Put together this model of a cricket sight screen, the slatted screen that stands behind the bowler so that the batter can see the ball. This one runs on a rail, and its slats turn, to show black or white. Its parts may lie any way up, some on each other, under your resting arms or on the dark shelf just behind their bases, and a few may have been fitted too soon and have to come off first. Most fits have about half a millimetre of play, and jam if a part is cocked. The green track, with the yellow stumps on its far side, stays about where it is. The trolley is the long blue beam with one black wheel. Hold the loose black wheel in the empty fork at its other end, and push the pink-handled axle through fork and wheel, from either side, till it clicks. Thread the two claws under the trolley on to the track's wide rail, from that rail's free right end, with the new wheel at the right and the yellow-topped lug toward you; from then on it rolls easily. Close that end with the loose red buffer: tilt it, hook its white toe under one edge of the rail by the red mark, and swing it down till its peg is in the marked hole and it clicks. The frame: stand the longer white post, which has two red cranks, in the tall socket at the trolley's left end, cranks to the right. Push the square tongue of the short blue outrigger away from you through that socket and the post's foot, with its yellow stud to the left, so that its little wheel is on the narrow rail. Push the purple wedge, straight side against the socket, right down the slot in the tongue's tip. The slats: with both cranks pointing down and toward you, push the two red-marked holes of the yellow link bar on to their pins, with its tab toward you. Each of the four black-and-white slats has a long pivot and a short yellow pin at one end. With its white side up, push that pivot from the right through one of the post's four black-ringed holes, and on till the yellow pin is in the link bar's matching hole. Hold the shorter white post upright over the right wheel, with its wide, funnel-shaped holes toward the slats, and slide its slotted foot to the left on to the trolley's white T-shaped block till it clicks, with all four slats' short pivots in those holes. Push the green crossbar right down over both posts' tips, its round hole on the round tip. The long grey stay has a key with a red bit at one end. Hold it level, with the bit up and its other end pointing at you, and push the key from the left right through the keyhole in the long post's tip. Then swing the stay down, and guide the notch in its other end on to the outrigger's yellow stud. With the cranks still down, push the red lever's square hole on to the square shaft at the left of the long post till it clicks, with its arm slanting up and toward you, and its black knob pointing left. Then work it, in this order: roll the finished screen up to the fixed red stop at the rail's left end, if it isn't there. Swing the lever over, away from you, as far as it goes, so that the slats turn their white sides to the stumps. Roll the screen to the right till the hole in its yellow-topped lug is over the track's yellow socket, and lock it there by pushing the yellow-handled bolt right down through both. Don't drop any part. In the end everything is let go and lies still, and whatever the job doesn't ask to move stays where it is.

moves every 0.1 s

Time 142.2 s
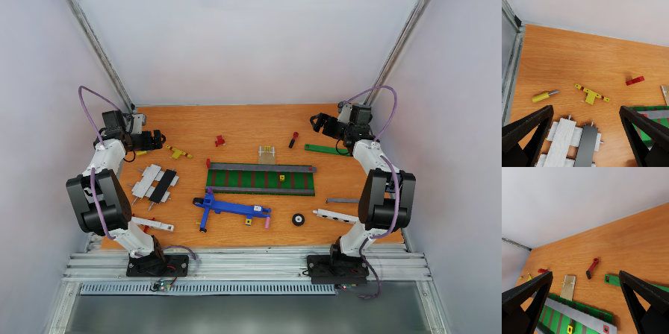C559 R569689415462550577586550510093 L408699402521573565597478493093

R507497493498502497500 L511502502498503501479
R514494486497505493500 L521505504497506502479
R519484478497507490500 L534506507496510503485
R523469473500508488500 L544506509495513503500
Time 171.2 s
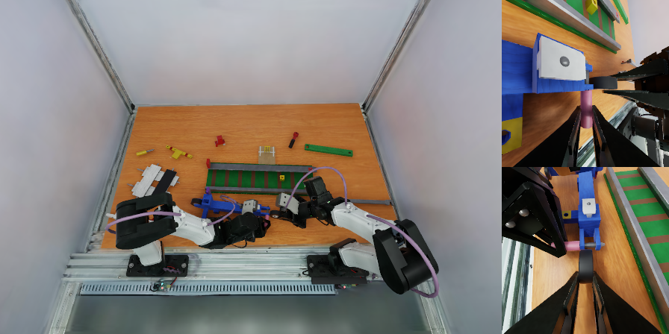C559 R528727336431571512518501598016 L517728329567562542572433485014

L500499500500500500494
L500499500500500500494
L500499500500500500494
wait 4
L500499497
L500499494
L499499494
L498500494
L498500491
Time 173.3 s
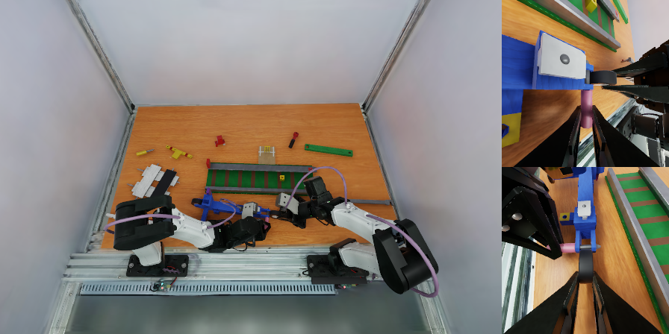C559 R528727336429570511517502599016 L517728326566562543573433485013

R502501501 L497501495
R502502501 L498502496
R503503502 L499502497
R503503503 L499502498
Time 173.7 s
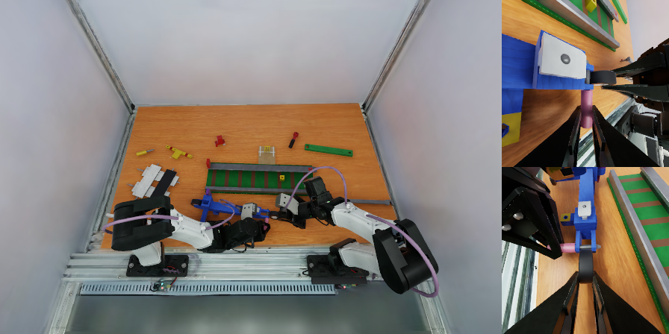C559 R528727335429569509516503599016 L517728326566561543572432485013

R503502503 L499502498
R503502503 L499502499
R503502503 L499502499
R502502503
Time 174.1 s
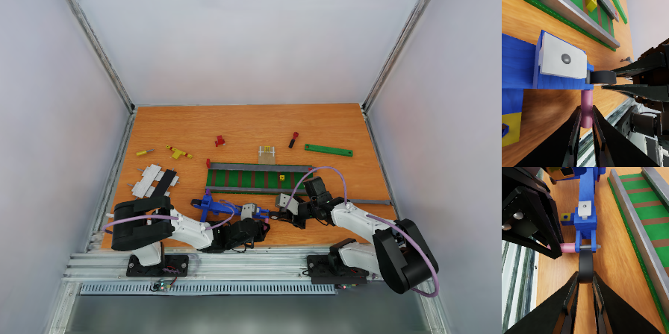C559 R527727335429570509516503599016 L516728326566561543572432485013

R502502503
R501501504
R500500506
R500500505
R499500505
R497498503 L500501500
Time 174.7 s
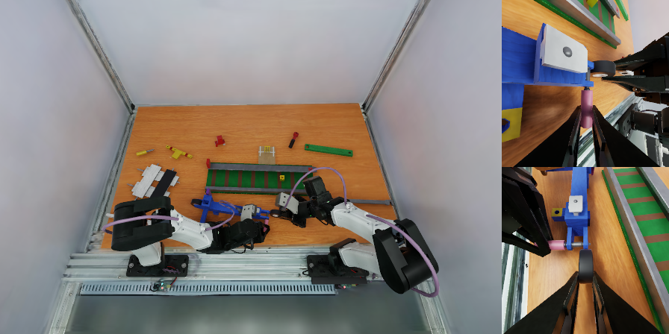C559 R529728338433573515519498598016 L516728324567562542572432485013

R495497497497498503490 L500500501
R494497493496497504490 L500500500
R494497492495497505490 L500500499
R494497491495497505490 L500501498
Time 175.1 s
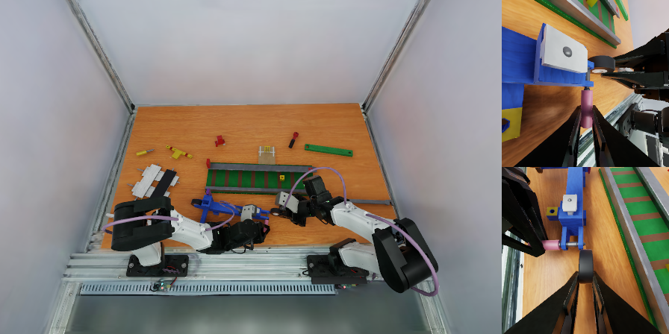C559 R529728339433573516520497598016 L516728324566562542572433485013

R494497492495497505490 L500502497
R494496492496497505490 L500501498
R494496493497497504490
R495496495498498503490
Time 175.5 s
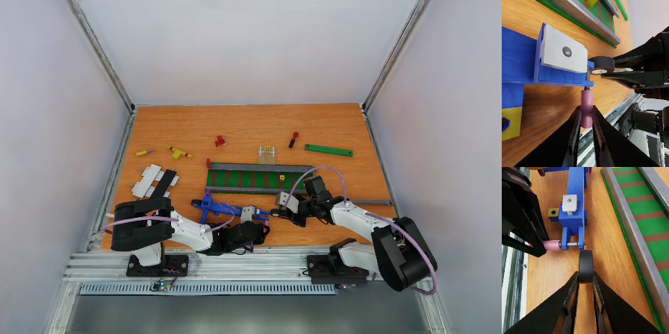C559 R529728338432572514519499598016 L516728324566562542573433484013

R496496496499498503490
R496496497499498503490
R496496498500498502490
R497497499
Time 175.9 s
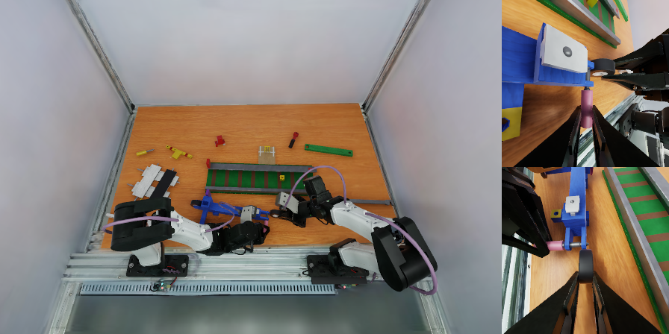C559 R529728337432572512519502598016 L516728324566562543572433485013

R497497500
R497497500
R498497500
R498498500
R498498501
R498498501
R498498501
R498498501
R499498501
R499498501
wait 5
R501499501501500502490 L501501500498501500490
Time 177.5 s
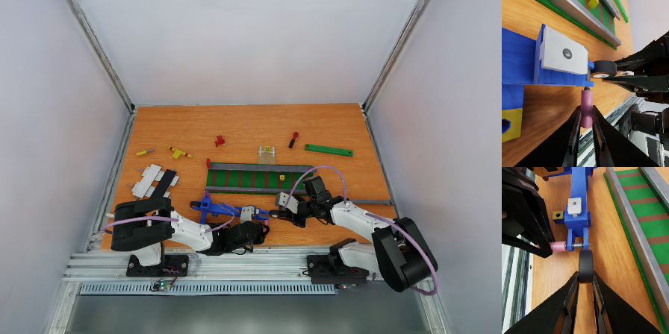C559 R528727337431571511518501598016 L516728324566562543573433486013

R502498501501500503490 L500502501497501501490
R502498498502499504490 L500502501497501501490
R501499495502499505490 L500501501496501501490
R502503493502499504490 L501500500496501501490
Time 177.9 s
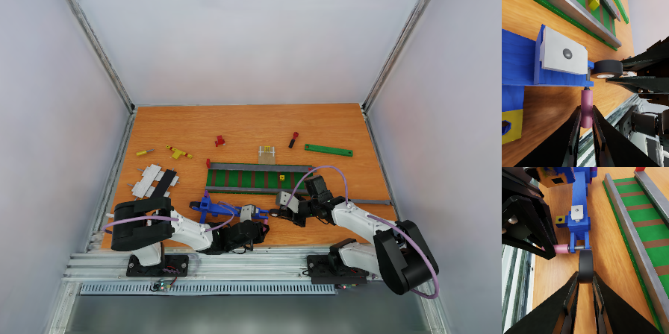C559 R527725337428568512517500599016 L516728325566562544572432486013

R504507491501500504490 L502499500495501501490
R503510491 L502499499496502501490
R502511492 L502500498496502501490
R502513493497501498490 L502500497496502501490
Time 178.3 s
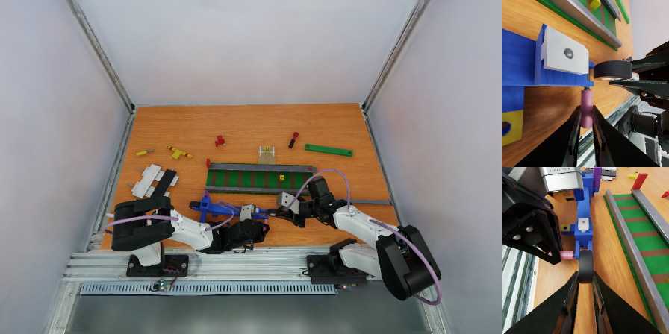C559 R525723336423562513514497599016 L516728325566562543572432488013

R504517494496502495490 L501499498497502501490
R507521494495504493490 L501499499497502501490
R509523495494505492490
R512525496494506491490
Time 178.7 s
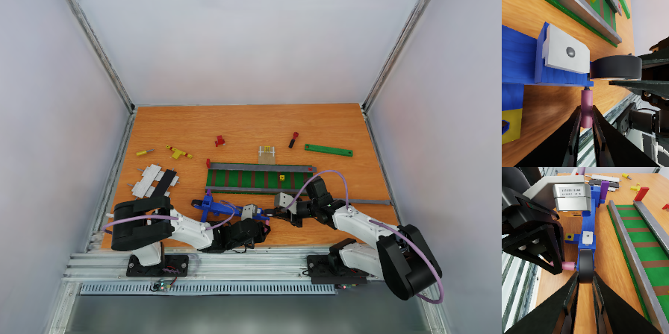C559 R523721336420559511510496599016 L517728324567563540572431487013

R515526497493507490490 L498500500
R516527497493507490490 L498500500
R516527497493507490490 L498501500
R516527497493507489490 L498501501
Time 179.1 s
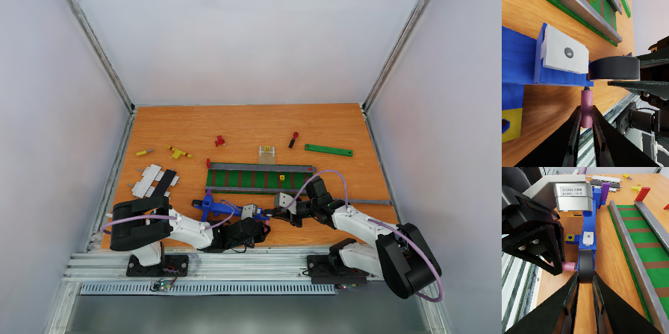C559 R522721335420559510510497599016 L517728324567564538572432488013

R516526497494507490490 L498501501
R515522498495506490490 L498501502
R514522498496506490490 L498501502
R514520498496505490490 L499500503
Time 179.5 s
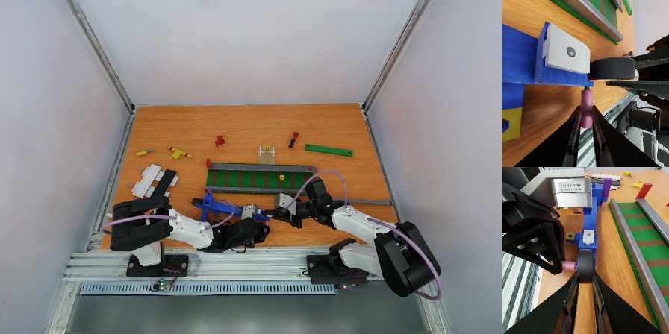C559 R522722335420559509511499599016 L517728323567564538572432487013

R513519498497505491490 L499500502
R513518499498505491490 L499500502
R513517499498505491490 L499500502
R513517500498505491490 L499500502
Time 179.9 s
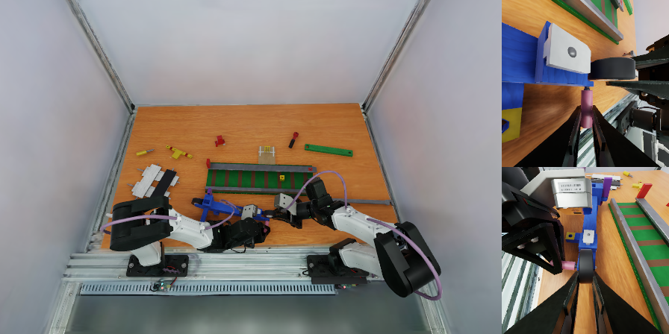C559 R522722335419558510511499599016 L517729323567564537573432487013

R513518500497505490490 L499499502
R513518499497505490490 L499499502
R513517500497505490490 L499499502
R513516500498505491490 L499499502
R513517500497505491490 L499499502
R512517500498505491490 L499499502
R513517500497505490490 L499500502
R512516500498505491490
R512516500498505491490 L499500498
R512516500498505491490 L498500495
R513517500497505490490 L498500493
R513517499497505490490 L497500491
R513517500497505490490 L497500489
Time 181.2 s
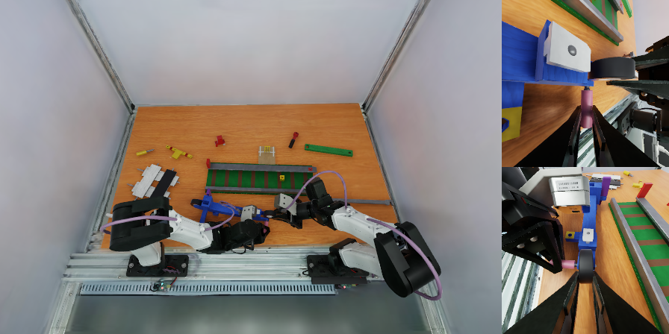C559 R523722334420559509511499599016 L516729323566564540573432488013

R512516500498505491490 L497500487
R512516501498505491490 L498499485
R509511502500504493490 L499498484499501500490
R502501504502501498490 L501497485
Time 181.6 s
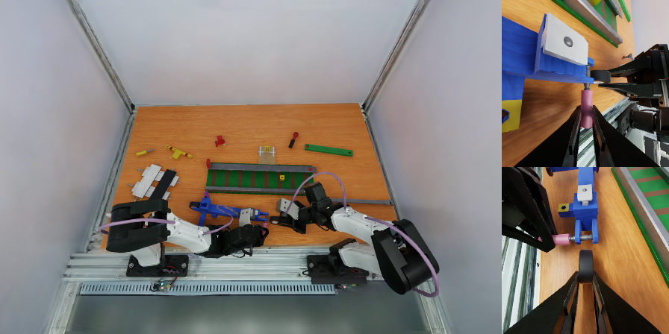C559 R528731332429570509517506598016 L515728321565563542573432489013

R492486510506498505490 L500502484498503501490
R491485509506498505490 L500501486498503500490
R491485509506498505490 L500501487498503500490
R491485509506498505490 L499502489498503501490
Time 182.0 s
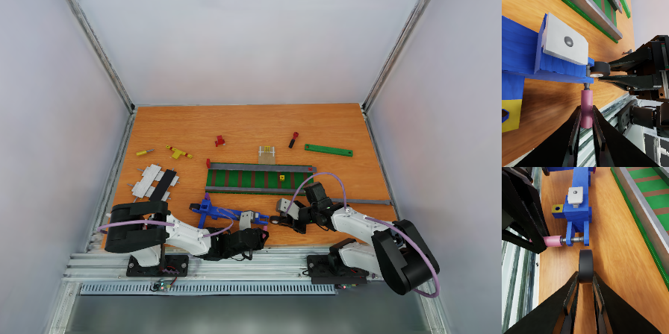C559 R528731332429570509518505598016 L515728319565563542573432488013

R492486509506498505490 L500501491498503501490
R492488508505498505490 L500501492498503501490
R494491504503498504490 L500501492498503501490
R495492503502498504490 L500501492498503501490
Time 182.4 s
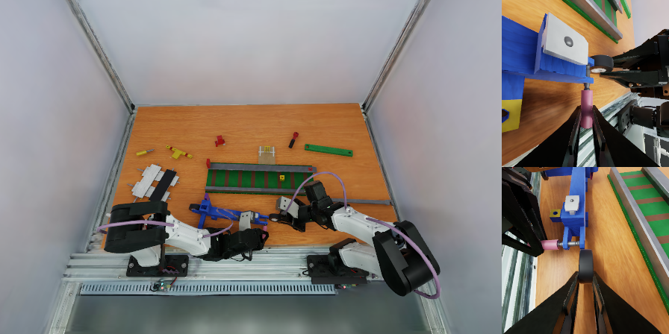C559 R528729334428569511517502598016 L515728318565563542573433489013

R495493503502498503490 L500502492498503501490
R495494502501499503490 L501501492498503500490
R495495501501499503490 L502501494498503500490
R497496501 L502501495499503500490
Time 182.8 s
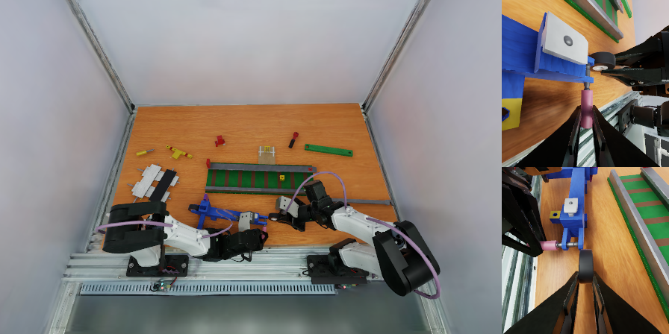C559 R527728334428568511517501599016 L514728318565564542573433489013

R497496501 L502501495
R497496501 L502501495
R497497501 L502501495
R497497501 L502501496
R498497501 L502501496
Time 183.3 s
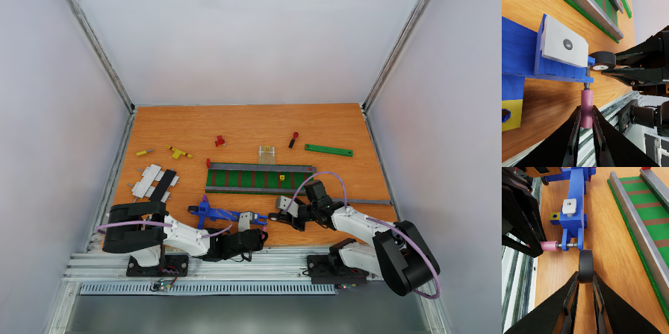C559 R527728334427568512517501599016 L514728318565564542573433489014

R498498501 L503501496
R498498501 L502501496
R498498501 L503501496
R498498501 L502501496
R498498501 L502501496
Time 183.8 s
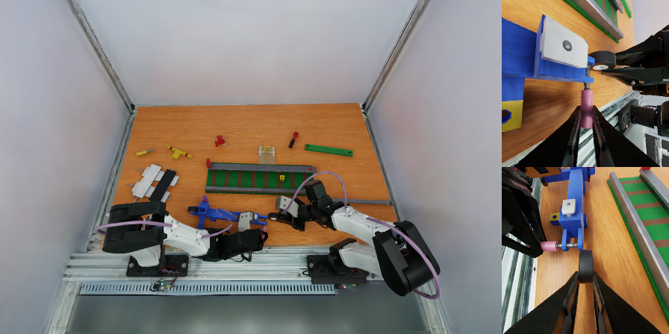C559 R527728334427567512517501599016 L514728318565564542573433488014

R499498500 L502501496
R499498500 L502501496
R499498500 L502501496
R499498500 L503501496
L503501496
L502501496
L503501496
L502501496
L502501496
L502501496
R505500497500498500490 L502501496
R512501494 L502501496
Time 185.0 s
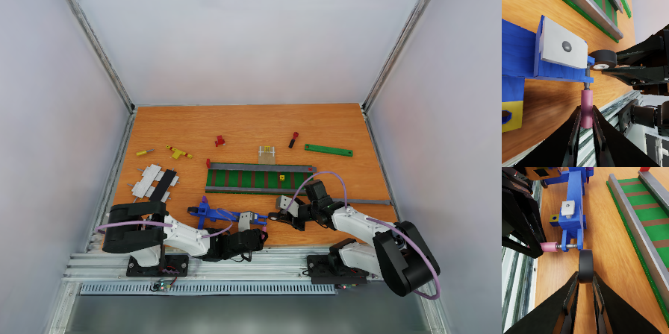C559 R527727335426566512517501599016 L514728318565564542573433488014

R517501493500497500490 L502501496
R520506490499497498490 L502501497
R528520484494498491490 L498501508501497500490
R531529479490500488490 L495502516503494501490
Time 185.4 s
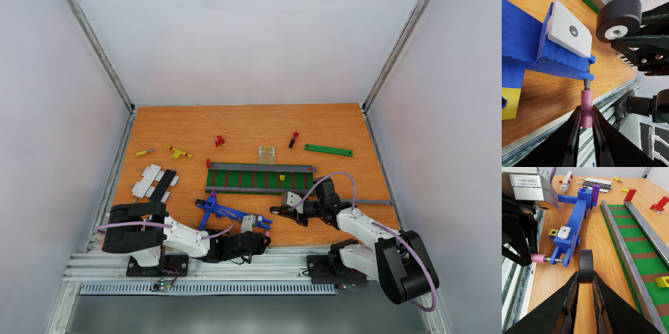C559 R528721338419556516514492599016 L517728313569564534571431486014

R528531477488500487490 L494502517503493502490
R527531478488501487490 L494503517503493502490
R525531478487502487490 L494503516503494502490
R526531479486503487490 L493503516503493502490
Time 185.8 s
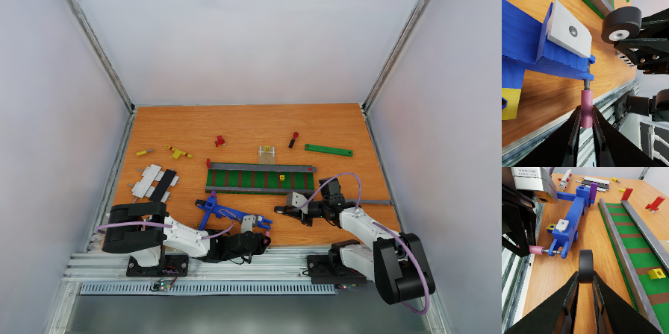C559 R532721338419556518514490598016 L517728313569564534571431486014

R523531478485503487490 L493503516503493502490
R521533476484502488490 L493503516503493502490
R519533476484502488490 L493503516503493502490
R517535475483502488490 L493503516503493502490
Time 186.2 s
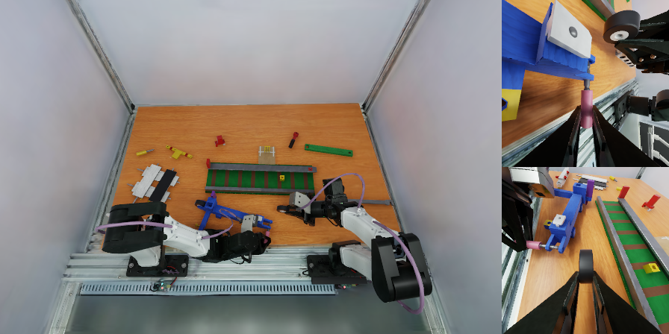C559 R534722339420556520516488598016 L517728313569564534571431486014

R515536473482502488490 L493503516503493502490
R514535472482502488490 L493503514503494502490
R514534473483502488490 L493503512503494503490
R514533473483502488490 L493503510503495503490
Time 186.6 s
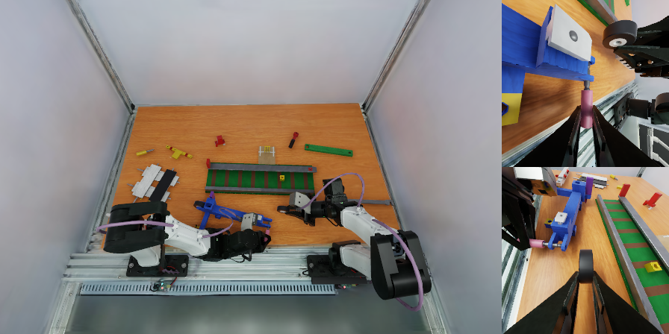C559 R535723339420556519516489598016 L517728315569563536571430487014

R514533473483502488490 L493503508503496503490
R515533473483502488490 L495503505502497502490
R515533473483502488490 L496503503
R514532473484502488490 L497502501
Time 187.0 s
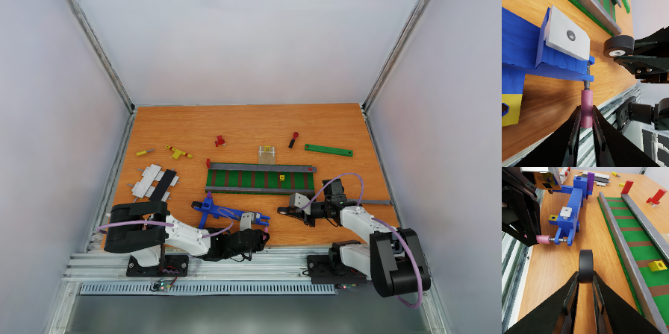C559 R535725338420558517515491598016 L516728317567563539572432487014

R513528476485503489490 L498502499
R512521481488503491490 L498502499
R509514486490502493490 L499502498
R506510489492501495490 L499502498
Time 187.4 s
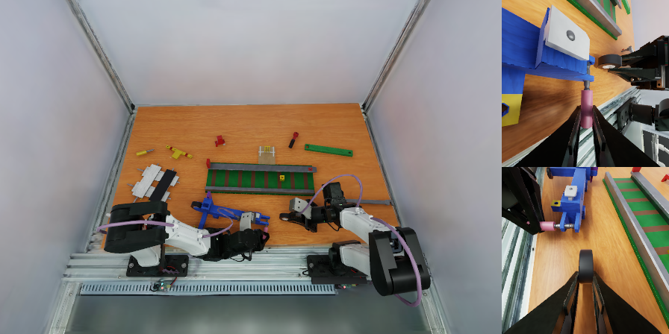C559 R538730334425564514516498599016 L516728317567563540572432487014

R504506492494501497490 L499502498
R502502495496501499490 L499502498
R500500498 L499502498
L499502499
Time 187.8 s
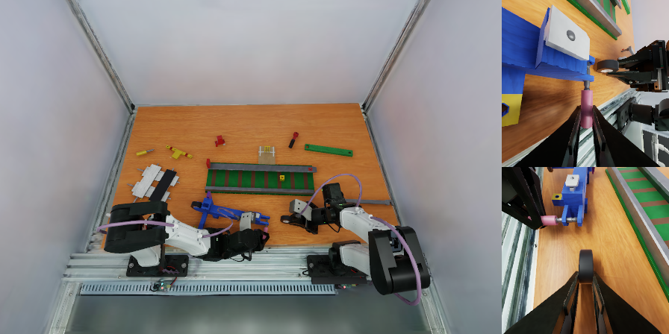C559 R538731333426567512517501599016 L516728317567563540572432487014

L499502499
L499502499
L499502499
L499502499
R500499500500500500531 L499502499
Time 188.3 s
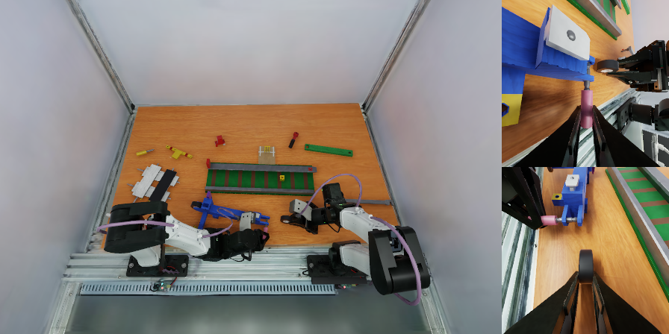C559 R538731333426567512517501599016 L515728317567563540572432487014

R500499500500500500531 L499502499
R499498500500500500527 L499502499
R499498502 L499502499
R499498503 L499502499
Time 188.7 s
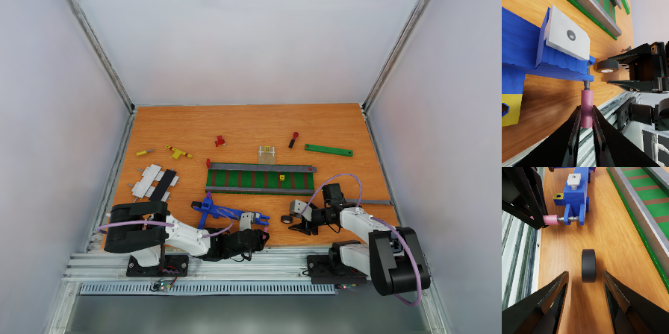C559 R539731332427567511517502599046 L515728317567563540572432487014

R500499503 L499501499
R499499502
R499499502
R499499502
R504496498500499500500
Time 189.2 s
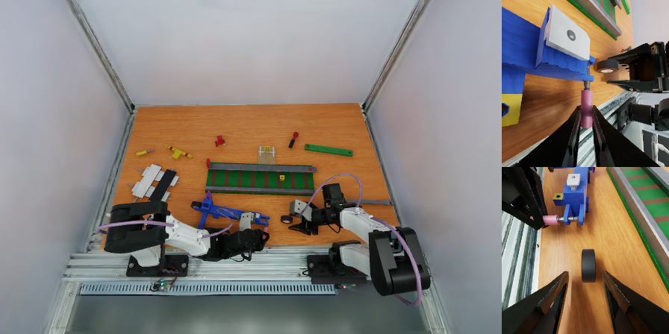C559 R539731332427567511517503598046 L515728317567563540572432487014

R508493494500498500500
R511490493
R511486494501496501500
R510485493499496502500
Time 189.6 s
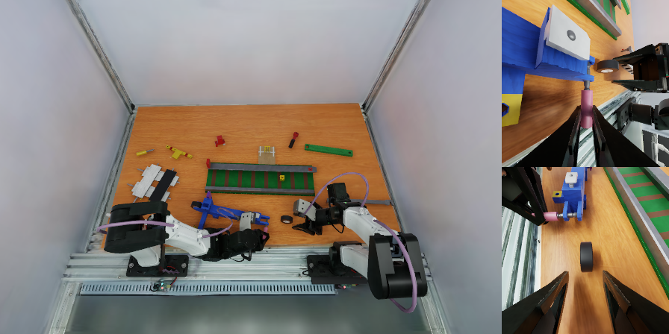C559 R543729332428568512519502598046 L515728317567563540572432487014

R509484491497497502500
R506478496497500502500
R503472502497502502500
R490458514502501502500
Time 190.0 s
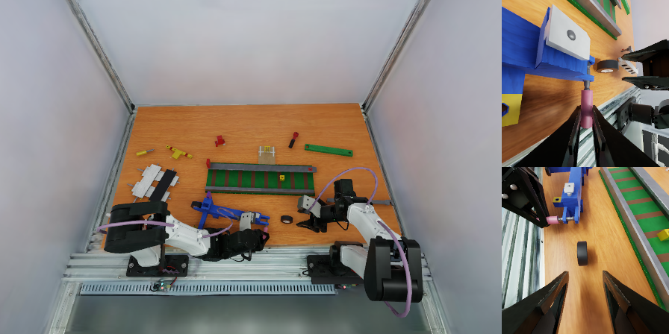C559 R545723334429569514521502598046 L515728317567563540572432487014

R479449524506501502500
R466455522506500503500
R461466517504501504500
R463478515503503505500
